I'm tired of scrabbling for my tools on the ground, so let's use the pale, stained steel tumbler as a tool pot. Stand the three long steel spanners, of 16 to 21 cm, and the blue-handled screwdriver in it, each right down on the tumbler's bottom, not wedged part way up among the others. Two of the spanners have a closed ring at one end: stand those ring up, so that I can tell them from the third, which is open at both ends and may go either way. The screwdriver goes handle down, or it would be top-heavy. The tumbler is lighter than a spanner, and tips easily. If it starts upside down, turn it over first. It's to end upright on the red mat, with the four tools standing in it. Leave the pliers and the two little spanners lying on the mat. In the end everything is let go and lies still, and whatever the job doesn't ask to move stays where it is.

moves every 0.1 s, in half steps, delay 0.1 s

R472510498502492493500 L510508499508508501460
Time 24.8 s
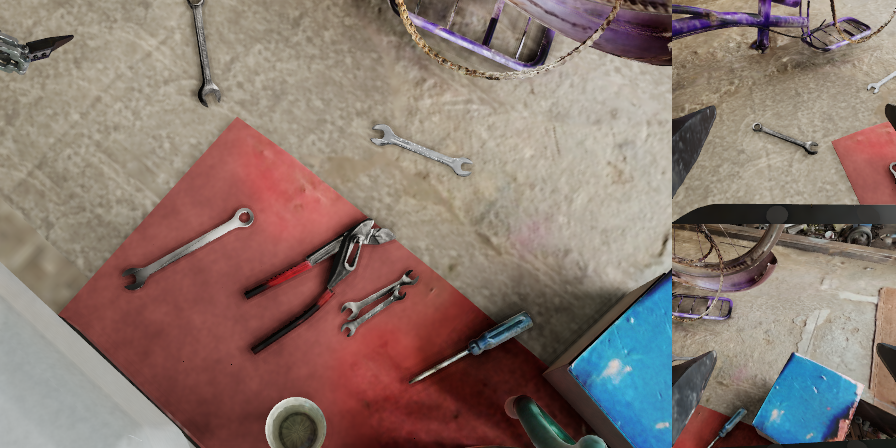C577 R595711258529557577594498466102e506673137 L428746370569556547554504416102e330704256

R444520496505484485500 L520516499517514501460
R428530496505482485500 L522526495517516501460
R428532499504482486500e447488485 L522526495517516504460e486490520
R428532501503480485500e453486488 L520526496517516504470e485494523
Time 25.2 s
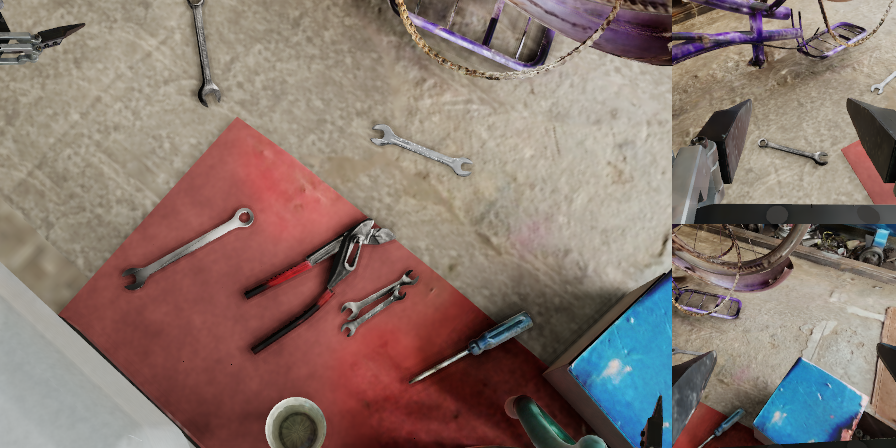C577 R584714258526550582596487477102e498674135 L433749370573550546544517412048e329704258

R428536501503480485500 L522524495518518503483
R454522502502490493500 L511518498508510501495
R456522504500490494500 L513516500508508501500
R443526507501482486500 L520516499517514501500
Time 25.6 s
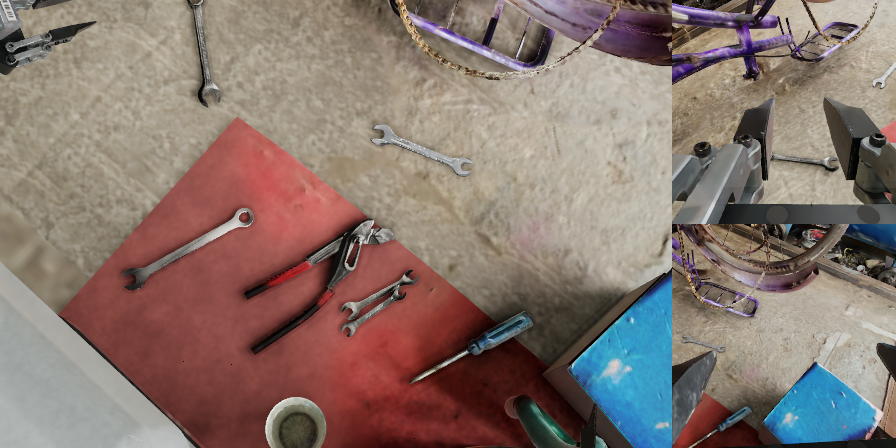C577 R573719258522547585597478487102e490673133 L436752369577547544535527410032e327704262

R430536507503480485500 L521522497518516503500
R457522505502488493500 L513516500510510502500
R458524507500488494500 L513514500510510499500
R445530513501482486500 L520518499517514501500
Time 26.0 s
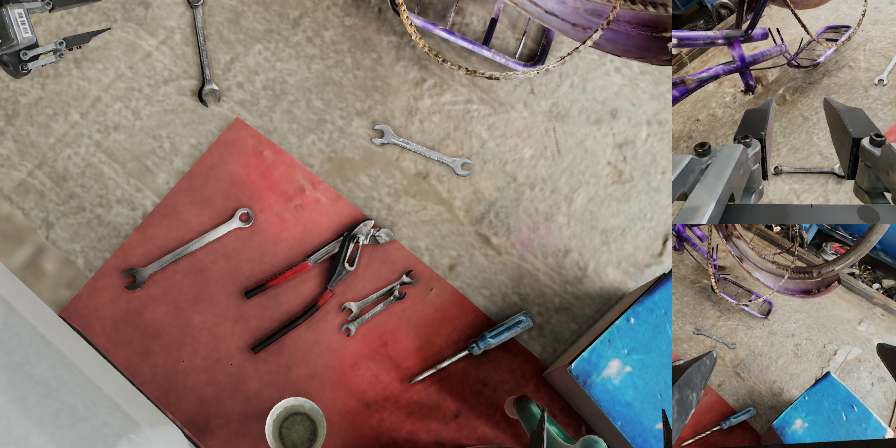C577 R563725259516544588595469498102e486672132 L440754368581542541526537411032e327705266

R432538513501482486500 L521524500518514503500
R457522508502490493500 L516514500510510502500
R459524511500488494500 L513514500510510502500
R451532516500482487500 L520518499517514501500
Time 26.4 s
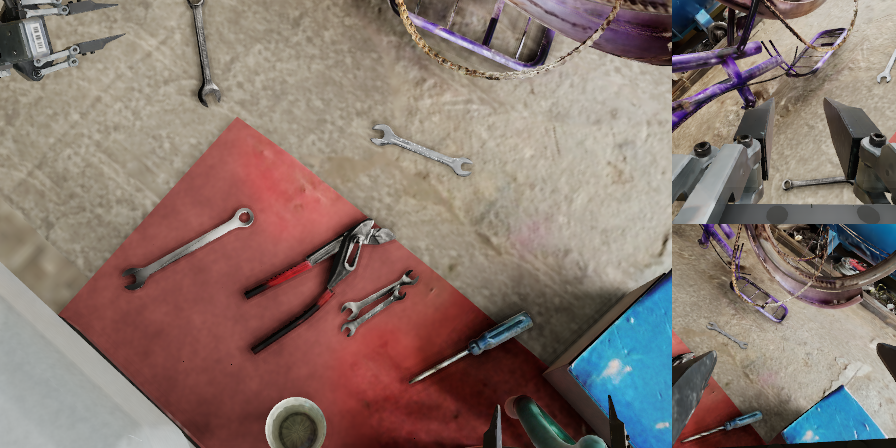C577 R553731261510543590592461508102e485672132 L444758368584540538517547413032e327707269

R436538521501478486500 L523522499517516501500
R459522514502486493500 L513516500510510502500
R462522517500488494500 L513514502511510501500
R453532522500482487500 L520518499517514501500
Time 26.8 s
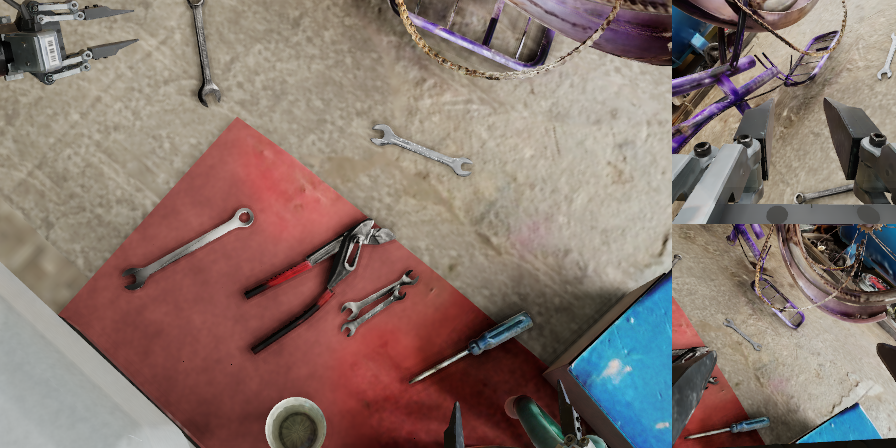C577 R544737264504543590588455517102e486672132 L447761368586537534509555417032e328709273

R440538525500478487500 L521522500518516503500
R465520517501488492500 L513514500511510501500
R466522519501486492500 L514514501511510501500
R453532525500480487500 L520518499517514501500
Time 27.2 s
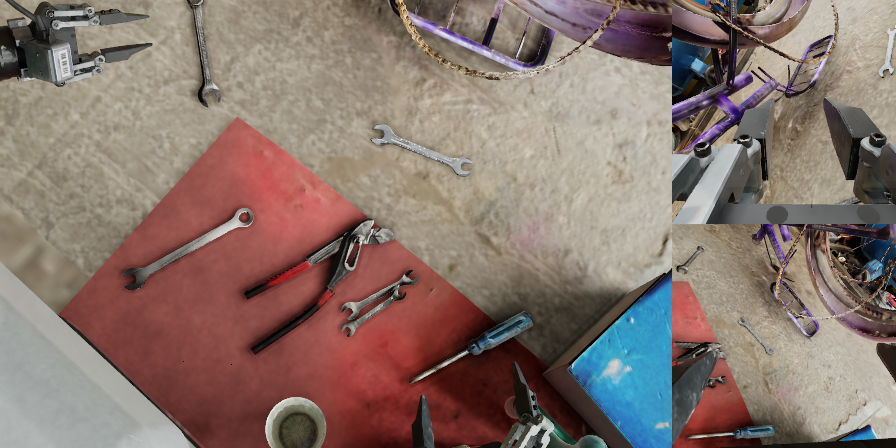C577 R534744268496543590580447529102e490674133 L451764367589534529500565424032e329712278

R448538526498478489500 L524520500518516503500
R450540527498478489500 L524524500518516503500
R452544530500476487500 L526522499520518502500
R457538526501478489500 L521522500517516501500
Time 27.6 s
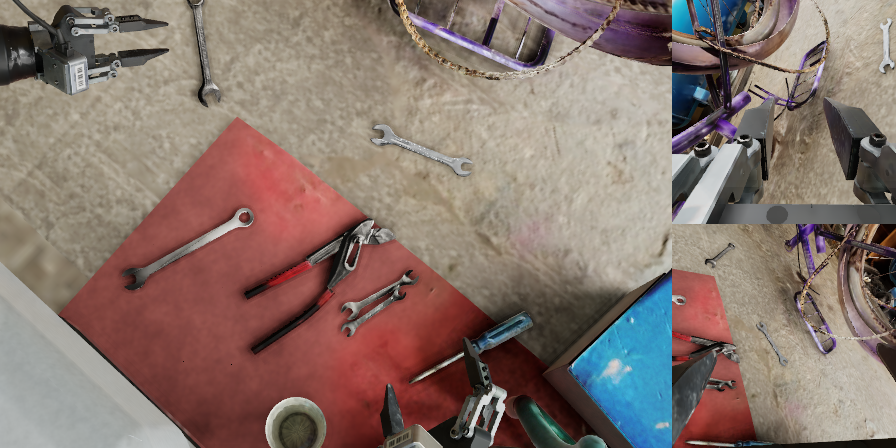C577 R523752274485546588568440542102e498677136 L456768366592532523489576435032e331716284

R458540525498478489500 L523522502520516502500
R455546528495474485500 L527524501523520502500e503504553
R465536524498478489500 L523520499517516501500e496494556
R465538524500478487500 L523524499518516503500
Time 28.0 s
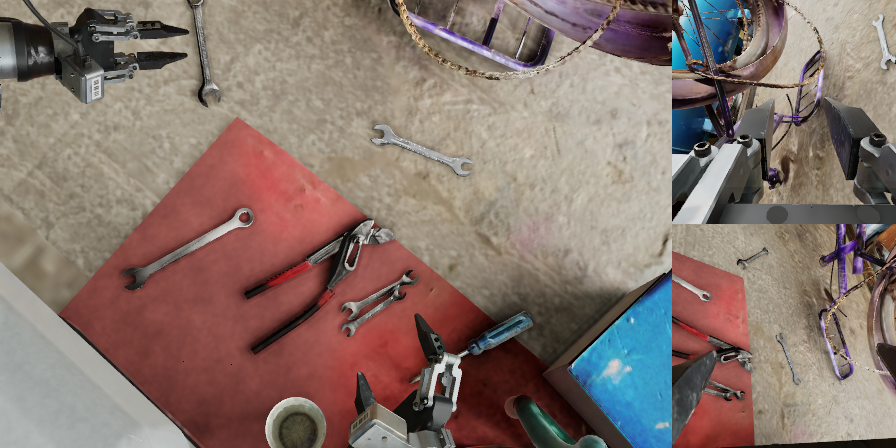C577 R515761279475549584554435554102e510681140 L461772367594530516481584449032e333718292

R460546527497474484500 L529528494524522503500
R470532520497480490500 L521518500517514501500e501492557
R473532521498478489500 L524518503517514501500e498484568
R467546523497470481500 L529532494525524505500
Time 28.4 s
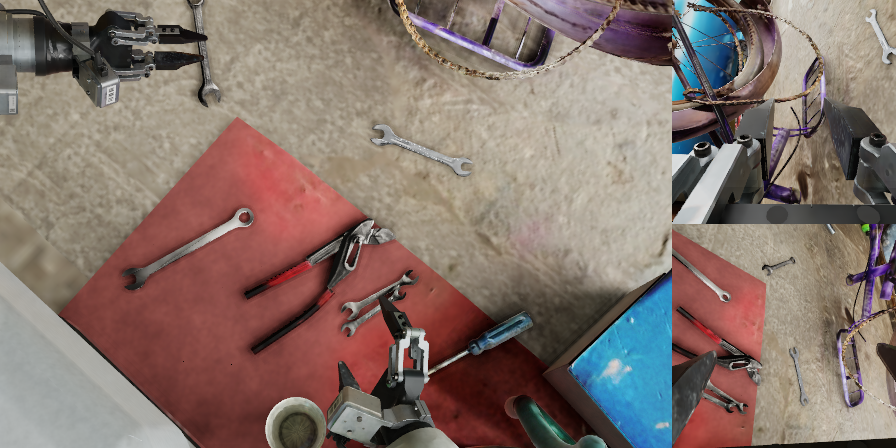C577 R508769283467554578538432563102e518687146 L466776366595530508474590466032e335719302

R464548526497466481500 L536532496528526505500
R468542527497468481500 L534530500527524503500e523500570
R474540522499468480500 L535528501528526502500e522490581
R474536519500468482500 L533536498528526505500
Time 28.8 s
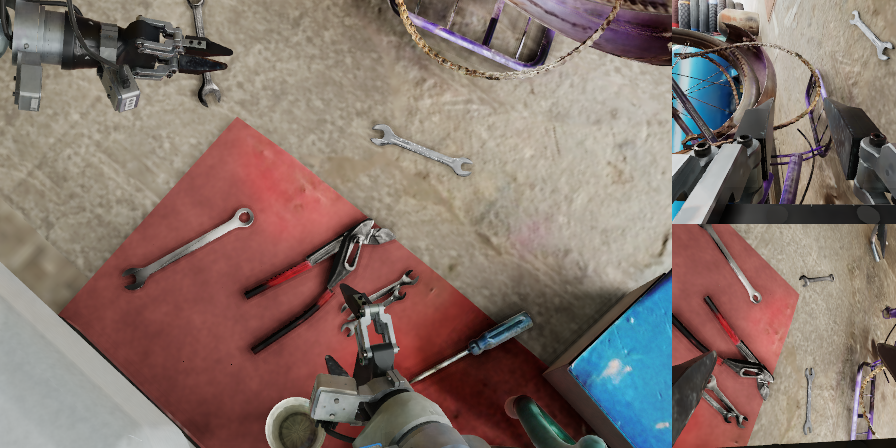C577 R500779286457561566510430571102e521698154 L473782365595532496468594492032e340719314

R478538514497468481500e522540541 L536534499528524505500
R481534511496468480500e526530543 L536530499528524502500e532494565
R484530506497468479500 L537528500528526502500e534488574
R481528503499468480500 L533536498529526507500
